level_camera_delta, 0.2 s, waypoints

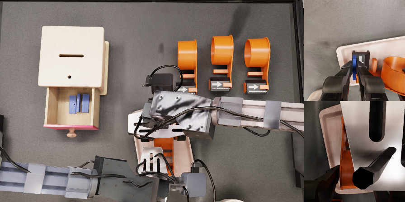R 40 759 34, 8 98 -18, -100 7 -2, 47. L 13 775 -65, 10 100 1, -1 -1 100, 6. Camera 833, 2 99 16, 100 -2 0

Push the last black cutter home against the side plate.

R500500500500500500455 L510498505499499500494
